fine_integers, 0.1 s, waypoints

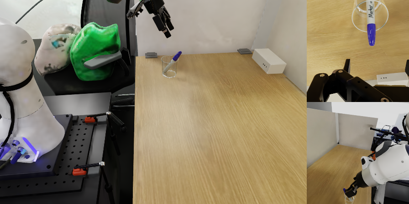R 480 393 208, 50 -16 -85, 30 95 0, 88. Camera 336 -451 523, 6 77 -64, 100 -8 -2
47980,39336,20764,3963,25576,-1101,8760

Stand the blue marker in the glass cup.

48000,39209,20755,3935,25629,-1197,8733
